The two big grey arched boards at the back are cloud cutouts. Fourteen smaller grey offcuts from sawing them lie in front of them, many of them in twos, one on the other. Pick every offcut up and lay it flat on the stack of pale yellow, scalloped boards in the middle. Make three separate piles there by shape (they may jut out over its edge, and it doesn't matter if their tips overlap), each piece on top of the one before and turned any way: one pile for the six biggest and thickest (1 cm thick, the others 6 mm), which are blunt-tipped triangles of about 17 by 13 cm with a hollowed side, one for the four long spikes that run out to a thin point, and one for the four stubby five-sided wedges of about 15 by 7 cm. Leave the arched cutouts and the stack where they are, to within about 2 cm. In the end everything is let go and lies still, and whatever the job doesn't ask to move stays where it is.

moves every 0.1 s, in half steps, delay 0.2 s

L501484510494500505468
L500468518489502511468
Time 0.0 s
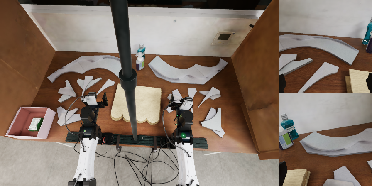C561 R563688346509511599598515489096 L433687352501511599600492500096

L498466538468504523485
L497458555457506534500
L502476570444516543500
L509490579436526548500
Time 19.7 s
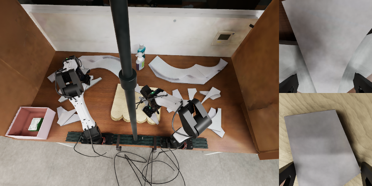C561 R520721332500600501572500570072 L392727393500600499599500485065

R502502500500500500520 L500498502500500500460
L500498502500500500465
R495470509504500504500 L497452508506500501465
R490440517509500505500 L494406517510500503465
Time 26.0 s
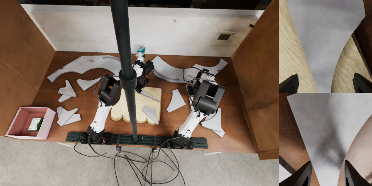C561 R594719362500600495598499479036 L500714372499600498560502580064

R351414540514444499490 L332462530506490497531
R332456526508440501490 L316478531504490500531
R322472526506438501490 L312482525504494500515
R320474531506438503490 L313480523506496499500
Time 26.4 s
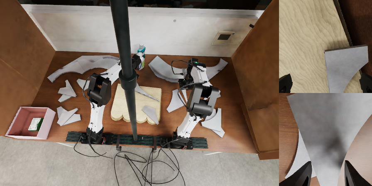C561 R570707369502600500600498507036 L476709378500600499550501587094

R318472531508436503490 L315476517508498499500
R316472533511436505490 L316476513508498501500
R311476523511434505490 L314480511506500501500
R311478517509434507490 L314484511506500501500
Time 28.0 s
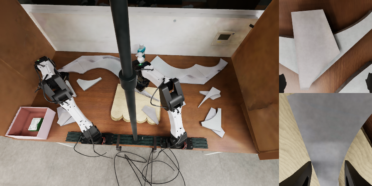C561 R504712371501600500567500574036 L361715379499600502520499598095

R500496502 L497510488
R500496502 L495508490
R500496502 L495508490
R500496502 L495508490
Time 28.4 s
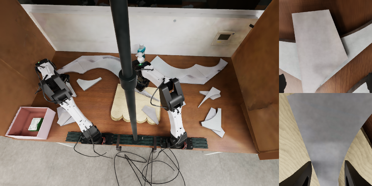C561 R504712371500600500567500574036 L361717378500600500522500598095

R500496502 L497506490
R500496502 L499504494
R500496500
R500496500
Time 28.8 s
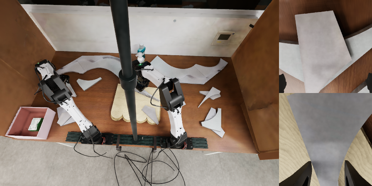C561 R504712371500600500566500575036 L360718377501600500522500597095

R500496500
R500496500
hold
R500508500 L502516500
R500522500 L502534500
R502528498 L506540497
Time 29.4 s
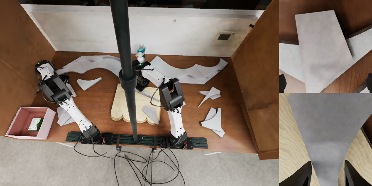C561 R504712372500600501566499575036 L360719377500600500523500597095

R504530496 L504536498
R502524498 L502528500
R502522500 L500520502498500500500
R502518500 L502516502
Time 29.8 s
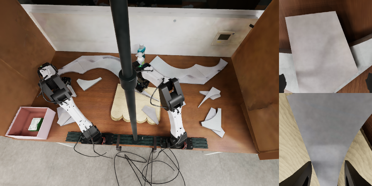C561 R504715372499600502566499575036 L360725377500600501523499597095

R504516498 L502512500
R504518498 L502510500
R504518498 L502510500
R504516498 L502508500
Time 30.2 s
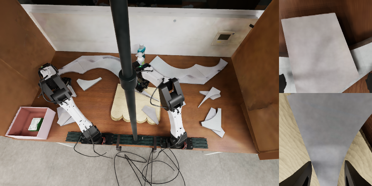C561 R503715372499600502566499575036 L360726377500600501523499597095

R504516498 L502508500
R504516498 L502506500
R504512498
R502506498
hold
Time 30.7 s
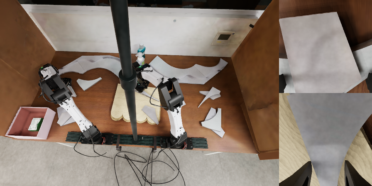C561 R503717372500600501566499575036 L360727377500600500523500597095

hold
hold
R500502500500500500530 L500500500500500502460
R500502500500498500530 L498500500500500502460
R500502500500500500525 L500500498500500500460
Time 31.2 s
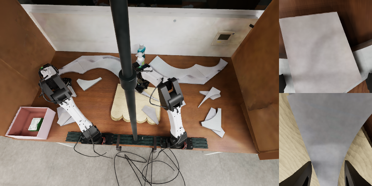C561 R504717372500600501566499575040 L360727377500600500523500597075

L500500498500500500460
R497466506504500502500 L496454504504500504460
R493430513509500505500 L491406511509500507460
R522408524511512505500 L518368516511502509490
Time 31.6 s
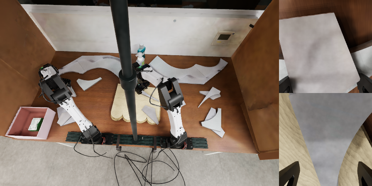C561 R504717372500600501566499575065 L360727377500600500523500597073

R550392538513522509500 L539338529515506513490
R599412533513542507500 L588362518515510511490
R635430532513556507500 L620398511515512509490
R667448521510570503500 L654442490511512505490
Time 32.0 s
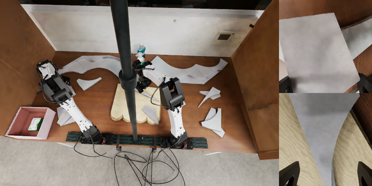C561 R511710374501600499571500570065 L367713377501600498526502597073

R680466516506578503500 L667470483506512501490
R686472513508582503500 L675478480506512501490
R688470511510584501500 L675474482508512501490
R688468509510582501500 L673470480510510501490
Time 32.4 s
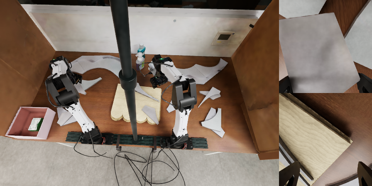C561 R541708376500600499593500537065 L395710374500600498537501593073

R686468511510582501500 L671472478510508501490
R689470503510582499500 L672474472510508499490
R687468501510582499500 L672478468510506499490
R692470494508584499500 L669478462508506497490
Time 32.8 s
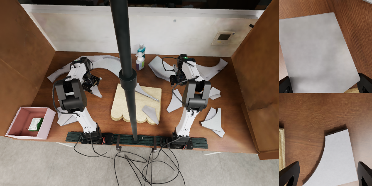C561 R574707376500600499600500493065 L426709369500600499548501588073

R696476488508586501500 L667478459508504497490
R703488481510586501500 L666480451508504495490
R705498479510588499500 L665480443508502495490
R683516479510578497500 L668478444508502495490
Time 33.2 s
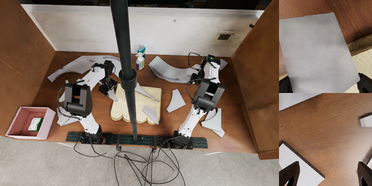C561 R608706373501600502587500450065 L455709362499600499558501581073

R661532481510568495500 L670478446507502493490
R576548493502542500500 L671474442507502493490
R511556509494522505500 L673474434507502493490
R483532514494510505500 L678476423507504493490
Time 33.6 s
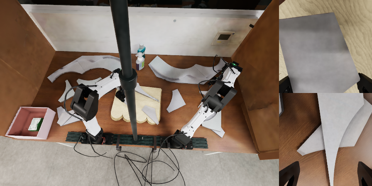C561 R635714368502600502563500422065 L484708350500600501566500575073

R483514516 L679480417505504491490
R493496511 L662490425505502489490
R499492508504504498500 L642498433503500488490
R501492506 L569518468498494498490
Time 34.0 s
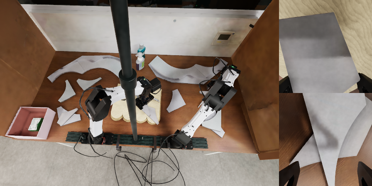C561 R632719369499600499561500421065 L513708336502600503573496568073

R499492506 L508536497493490507490
R496492504 L487526511495492507490
R496492504 L491510511496494502490
R498490502 L496500504
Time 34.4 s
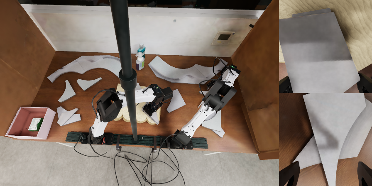C561 R633719369500600500561500420065 L520713331499600501573500568073

R500492502 L498498504
R500490502 L498498502
R500490502 L498498502
R502490502 L500498502
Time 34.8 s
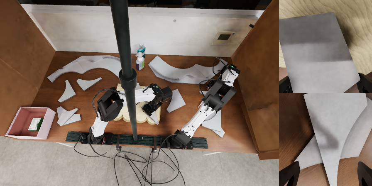C561 R632719369500600499560500420065 L519714331499600500573501569073

R502492502
R502492502
R502492500
R502492500
R502492500
R500496500
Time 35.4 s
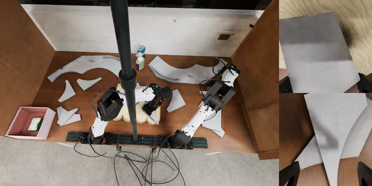C561 R632719369500600500560500420065 L519714332499600500572501569073

hold
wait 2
R500518498 L504510496502498498490
R502536496498502500500 L505522491
R499544494 L503530490
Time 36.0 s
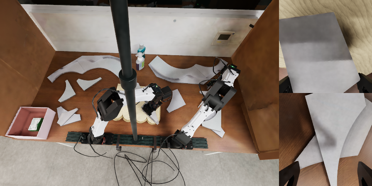C561 R633719370501600501560500420065 L520714332499600500572500570073

R499546494 L499532486
R500542496 L501528490
R500540496494502505500 L497524494
R499534494494502505500 L497518494
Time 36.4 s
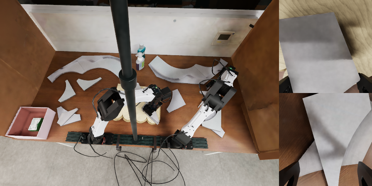C561 R633722370502600502560500420065 L520717332501600501570499571073

R499534494494502505500 L497512492
R499534494494502505500 L497510490
R497534492494502505500 L497510490
R497534492492502505500 L497510490
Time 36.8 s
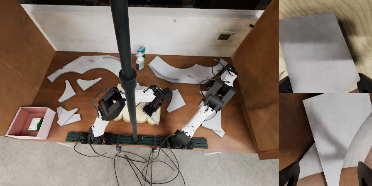C561 R633723370503600503560501420065 L521719332501600501570499571073

R497534490493502507500 L497510490
R497532492492502505500 L497508492
R497524494494502505500 L499504494
R500510496 L502502496
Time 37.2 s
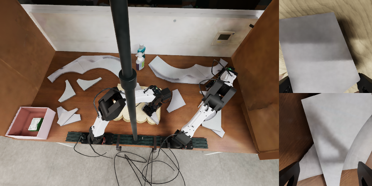C561 R633726370501600501560500420065 L520720332500600500570500571073

L502500496
L502500496
hold
hold
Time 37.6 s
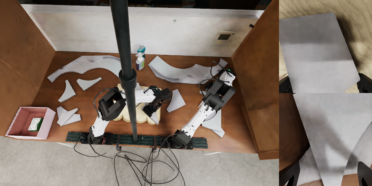C561 R632727370500600500559500419065 L520720332500600500570500571073

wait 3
R502498502
R502498502
hold
R502498502502500500460 L500500500500500498523
R502498502500500500460 L500500500500500498523
R500500502500500500460 L500500500500500498520
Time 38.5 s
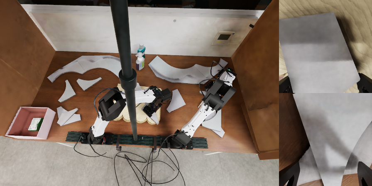C561 R632727370500600500559500419045 L520720332500600500571500571075

R500500504502498500465
R505456508506500495465 L509462505503500494500
R509410511509500493465 L517426510505500489500
R488372517511488491490 L491414509505508489500
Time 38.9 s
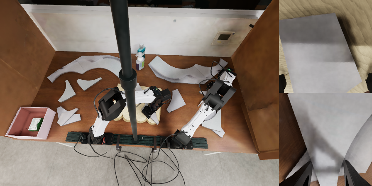C561 R633727370500600499559499419036 L520721331500600500571500571095

R466348521513478491490 L467408511505514489500
R411358518509460493490 L423424515505530491500
R370378526509442493490 L388450524505540493500
R330422528508426495490 L352474534506552497491
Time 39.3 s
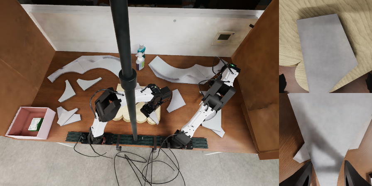C561 R628711370500600499564499423036 L515710330502600500575499566095

R311462521504418496490 L341484535508562499491
R306488512502416498490 L335486535508570499495
R310490509502416498490 L335488537508576499500
R311484501504416498490 L333490536508580501500
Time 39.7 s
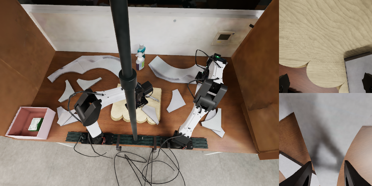C561 R597704375501600501589499455036 L488709334500600500588500548086

R313482501506416497490 L330492530506584501500
R311482493506416499490 L329492524506586503500
R312484489506418499490 L329494520504588504500
R310484489506418501490 L330494510505590506500
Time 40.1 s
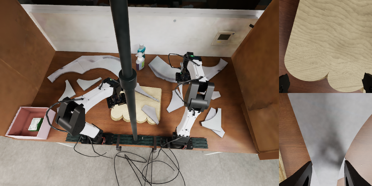C561 R565704377501600500600499498036 L458708340501600502598499521086

R308482492506416503490 L329494502503592506500
R308486488506416503490 L327490500503594508500
R306490488507414505490 L323486500503594510500
R330508484504424504490 L318484491501594512500
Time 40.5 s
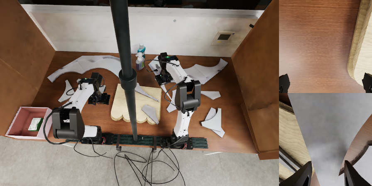C561 R532702376500600503591499542036 L429708342500600502599500489086

R354518485506432501490 L314482485501594514500
R411534476498456498490 L309488475501594514500
R455548470493476495490 L306496470499594516500
R484536477493488495490 L329512472499588514500
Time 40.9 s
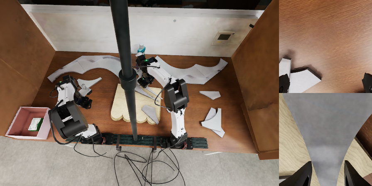C561 R506705373499600503570499572036 L400709338499600502590501456086

R499524484496494496490 L353522473499578512500
R501516488496494496490 L415536472496562502500
R501514488496494496490 L461544469493546495500
R501514490498494498490 L486528481496530496500
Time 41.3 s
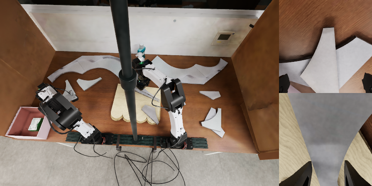C561 R505708372499600502568499573036 L377715332497600501570503429086

R501512490498494498490 L493514487498516498500
R501510490 L495504492500508500500
R499504494 L493502495
L493502493
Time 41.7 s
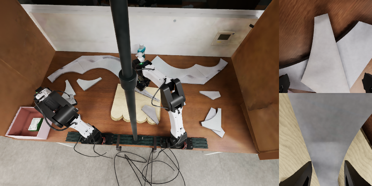C561 R505710371500600500567500574036 L376718331499600500561500421086

L493502493
L495500494
hold
R500496500
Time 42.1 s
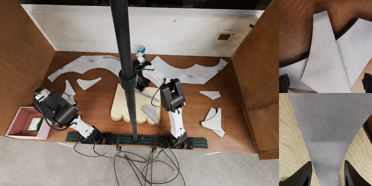C561 R505710370501600500566500575036 L376718330499600500561501420086

R500496500
R500496500
R500494502
R500494502
R498506502 L500518500
R498518504 L500536500
R500526504 L502544498
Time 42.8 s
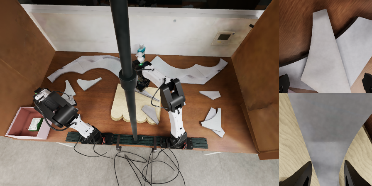C561 R505710370500600500566500575036 L375718330499600500561501420086

R502530502 L504544498
R500526502 L500530500
R500524502 L500522500
R502522502 L500512500
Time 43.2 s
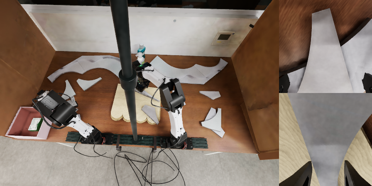C561 R504713371499600502566499575036 L375726330499600501561501421086

R502520500 L500506500
R502520498496502496490
R502520498496502496490
R502520498
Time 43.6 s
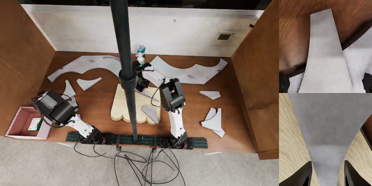C561 R504713371499600502566499575036 L375727330499600501561501421086

R502518498
R502510500
R502504500
hold
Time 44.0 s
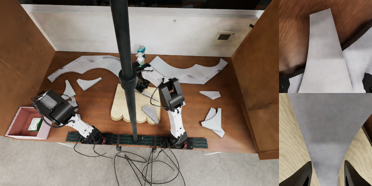C561 R504715371500600501566500575036 L375727330499600500561501421086

hold
R500502500500500500530 L500500500500500500460
R500502500500500500530 L500500500500500500460
R502502500498500500525 L498500502500500500460
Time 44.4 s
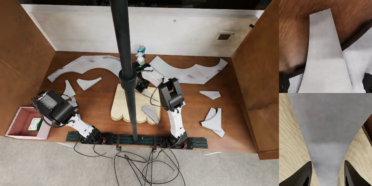C561 R504715371500600501566499575039 L375727330500600500561500421066

L498500502500500500460
R499466506504500504500 L489460507502500504460
R493428513509500505500 L481418514507500509460
R522406522511514507500 L502380526509508511490
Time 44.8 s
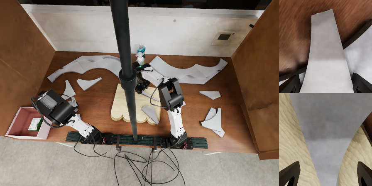C561 R504716371500600500566500575064 L375727330500600500561500421061

R548390538515528509500 L527354536511518515490
R593412532513550507500 L580384537509530509490
R625432531511568507500 L620424535507538505490
R655452522509584505531 L652464534504544502490
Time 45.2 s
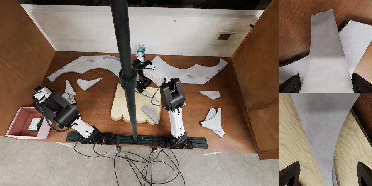C561 R510708373501600499573500568064 L381710332499600500554501416061

R670470512504594504531 L671486528502548500490
R674474510506598503515 L677494526502548498490
R672470510510600503500 L677494520502546498490
R672458514514600503500 L676494510504544498490
